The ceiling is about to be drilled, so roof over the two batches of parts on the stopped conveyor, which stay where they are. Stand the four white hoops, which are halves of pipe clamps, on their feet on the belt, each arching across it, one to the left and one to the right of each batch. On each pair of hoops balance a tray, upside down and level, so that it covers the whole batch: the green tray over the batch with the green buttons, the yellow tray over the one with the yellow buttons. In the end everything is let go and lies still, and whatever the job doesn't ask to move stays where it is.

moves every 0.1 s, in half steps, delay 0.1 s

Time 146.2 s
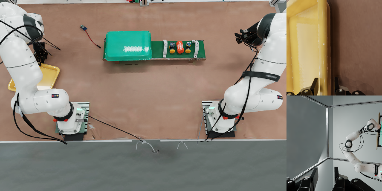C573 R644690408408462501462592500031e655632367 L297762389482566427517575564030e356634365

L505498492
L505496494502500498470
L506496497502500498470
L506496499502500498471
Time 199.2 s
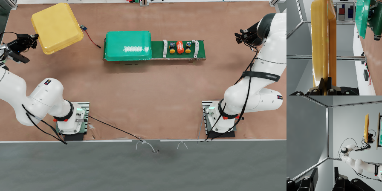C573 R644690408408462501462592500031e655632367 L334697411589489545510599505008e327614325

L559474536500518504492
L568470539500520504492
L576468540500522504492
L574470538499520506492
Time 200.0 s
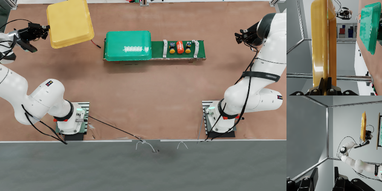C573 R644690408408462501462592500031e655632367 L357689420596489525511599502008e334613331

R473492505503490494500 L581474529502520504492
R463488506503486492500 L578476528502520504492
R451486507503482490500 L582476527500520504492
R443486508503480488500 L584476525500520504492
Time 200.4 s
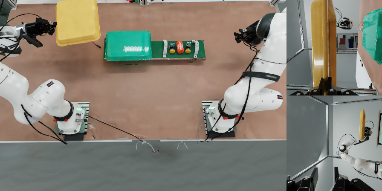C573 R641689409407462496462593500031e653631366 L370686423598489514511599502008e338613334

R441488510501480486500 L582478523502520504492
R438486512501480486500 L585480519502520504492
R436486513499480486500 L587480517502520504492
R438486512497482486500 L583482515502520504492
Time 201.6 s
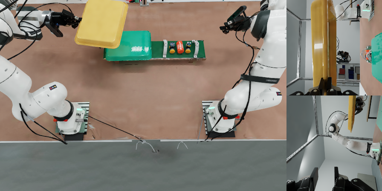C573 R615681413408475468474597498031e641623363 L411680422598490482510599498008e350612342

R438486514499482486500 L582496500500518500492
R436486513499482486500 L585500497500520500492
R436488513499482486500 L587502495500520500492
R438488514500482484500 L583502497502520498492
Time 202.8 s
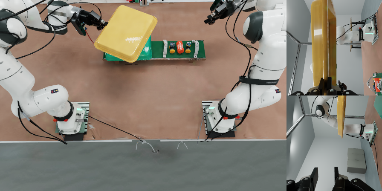C573 R588672416418489444487599499031e631622361 L451678411589489455510599494008e362615350

R438490520499484486500 L575512472504524502492
R435490521500482484500 L576512468504524502492
R435492523500482484500 L576512464504524502492
R443500522499484486500 L561514470504520500492
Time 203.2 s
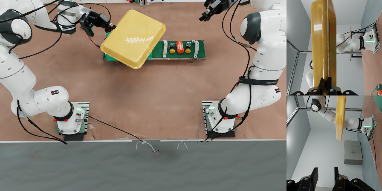C573 R580668417423494437492600500031e629622362 L463678404584489446509599494008e366616352

R443504524499482486500 L562514466504520500492
R443504524500480484500 L564514462504522500492
R456508522497484488500 L547512475504518502492
R470510519497488490500 L549512475504518502492
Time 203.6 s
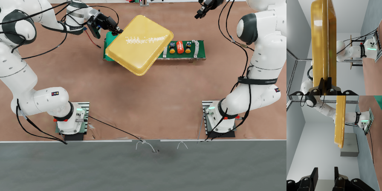C573 R573666419428499430497600502031e626624363 L472678397579489439509599493008e370617353

R484512514495494493500 L546512479504516502492
R493512511494496495500 L544512478504516500492
R495508508492498495500 L533512487504512500492
R495506508492498495500 L531512489504512500492
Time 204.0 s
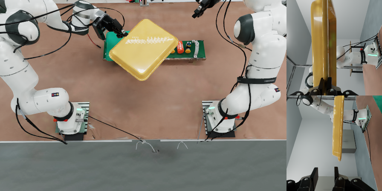C573 R571667419430501429499600502031e625627365 L478678392575489435508599492008e372618354

R497504508494498497500 L527512493504510500492
R497502506 L525512493504510500492
R497500506 L523512494504510500492
R497498506 L523512496504510500492
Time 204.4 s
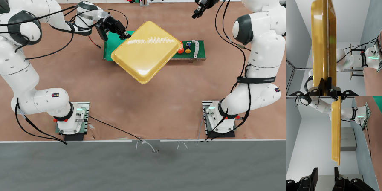C573 R571669420431501428501600500031e625628366 L482678390573489433508599492008e374619355

R498494504 L520512498504510500492
R498494502 L520512498504508500492
R500496502 L520512498504508500492
L518512500504508502492
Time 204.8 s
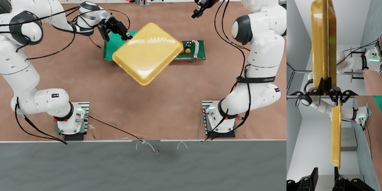C573 R571668420431500428500600499031e625629367 L484678388572489431508599492008e375620355

L514512503504506502492
L509512507504506500492
L505512509504504500492
L505512509504504500492
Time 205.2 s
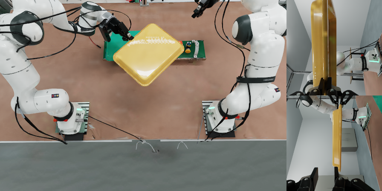C573 R571668421430500428500600500031e625629367 L485678387571489431508599492008e376620356

L505512509504504500492
L505510509
L505506507
L504504502
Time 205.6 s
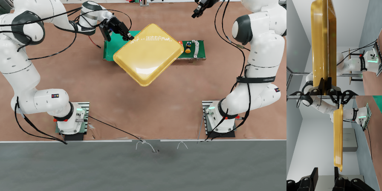C573 R571668421430500428500600500031e625629367 L485679388570490429507600493008e376621357

hold
hold
hold
L498498498
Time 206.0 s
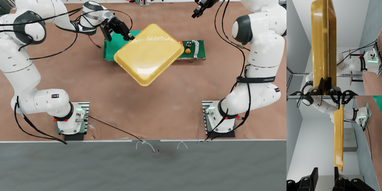C573 R571668421430500428500600499031e624628366 L486680389570490429508599493008e376622358

L498498498
R476508481 L498498498
R451518467 L498498498
R451518465 L496498498
R436524457 L496498498
R431526451504506500500 L498498498
R435526451506506501500 L496498498
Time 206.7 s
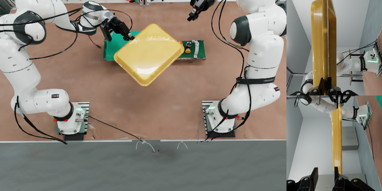C573 R562671416431499427501600497031e621627364 L486680389570490429508599493008e376622358

R432526443506506503500 L496498498
R430528438506504503500 L498498498
R434528441506504503500
R432528439506504503500
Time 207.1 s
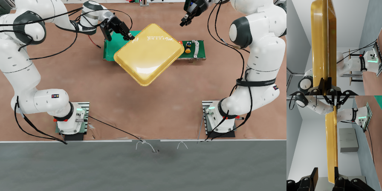C573 R552675409430499428501600497031e617623360 L486679389570490429507600494008e376622358

R436526439506504503500 L496502498
R441522444506504503500 L496502498
R451514449506504503500 L498502498
R458508455506504503500
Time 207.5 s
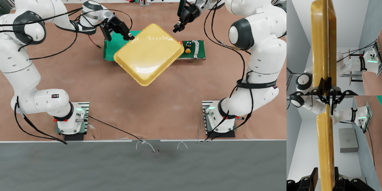C573 R543678402430499428502600497031e615620356 L486679389570490429507600493008e376622357

R466504462506506503500
R471502467506506503500
R479502474506504503500
R482502476506504503500
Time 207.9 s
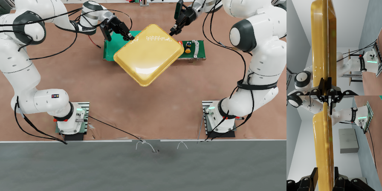C573 R539678398430499429502600496031e614618354 L486680388570490429507600493008e376622357

R482502478508504503500
R480504478508504503500
R478504476508504505500
R478504476508504505500
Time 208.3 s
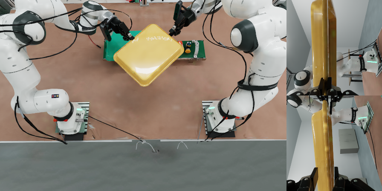C573 R537678396430499429502600496031e613617352 L486679388570490429507600493008e376622357

R484504480506502505500
R490504485506502503500
R491504489508504503500
R493504491508504503500
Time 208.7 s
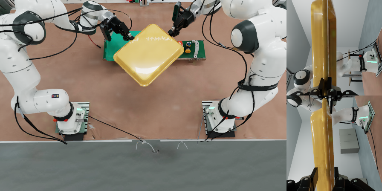C573 R536678395430499429502600496031e613616351 L486679388570490429507600493008e376622357

R493504491508504503500
R495502489506502503500
R499500492
R500500496
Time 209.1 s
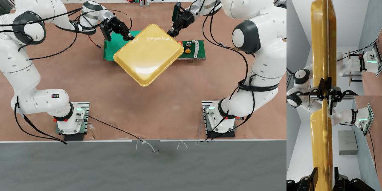C573 R535679394429500430501600499031e614615350 L486679388570490429507600493008e376622357

R504502500502500500468
R504502502500500500468
R504504502500498500469
R504502500500498500485
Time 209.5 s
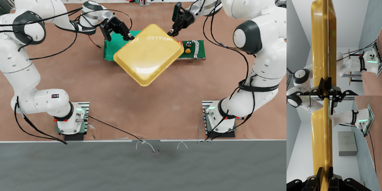C573 R535679394428500430500600499008e614614350 L486679388570490429507600493008e376622357

R504502500500498500492
R504502500500498500492
R504502500500498500492
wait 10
L500500500500500500536
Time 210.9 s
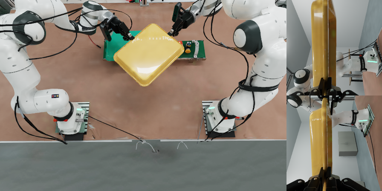C573 R535679394428500430500600499008e614615350 L486679388570490429507600494008e376622357

L498500500500500500536
L498500500500502500536
R496494502 L498500500500500500524
R492490501 L498502502500500500513
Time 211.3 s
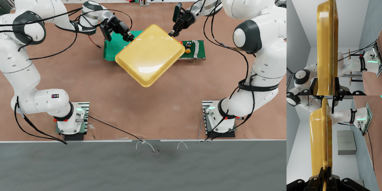C573 R536680394429501430501600500008e614615351 L486679388570490429507600493043e376622357

R490490499 L500502502
R490492499
R490494499
R492496499
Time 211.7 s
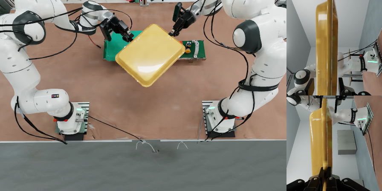C573 R536679394429501429501600500008e614615351 L486679388570490429507600493044e376622357

R492496501
R494496501
R496496504
R496496504 L486502515
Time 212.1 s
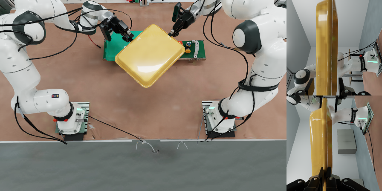C573 R536679394430500429501600500008e614615351 L486679388570490429507600493044e376622357

R498496504 L471504529
L451500549
L437494564
R514508505498510498492 L428500571
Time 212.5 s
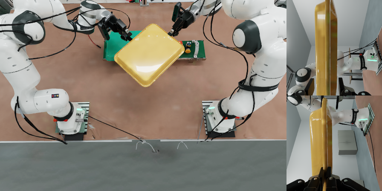C573 R535679394429500429500600500008e614615351 L480679393571490431508599494044e374622358

R527514509498516498492 L428508575
R531516509498518498492 L445514561498506502500
R549520513500524500492 L450524557498506502500
R563522515502528502492 L452532555498508504500
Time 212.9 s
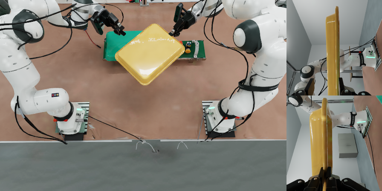C573 R538682396425500434502600498008e616615350 L470679402572490431509599495044e371626361

R577526516504532504492 L467526543498508504500
R587530515504532504492 L481520530498506504500
R575524510504526504492 L492512515498506504500
R573526510506524505492 L497510506500506504500
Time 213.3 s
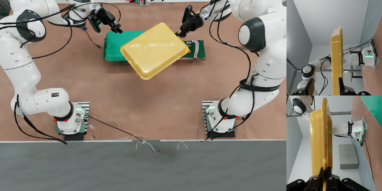C573 R550687400416499445501600496008e620613350 L466681407571489431510599494044e369630364

R571528511506522503492 L500508502500506504500
R569528511506522503492 L500506502499506506500
R577532512506522503492 L502506502500506504500
R581534512506522503492 L504504502
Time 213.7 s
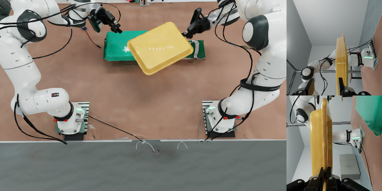C573 R560691404411498454500600496008e624613351 L466682407570490430508600494044e369631364

R581536512506522503492 L504504502
R583540515506520501492 L502502500
R583544515506520501492 L500502500
R579546512506518501492
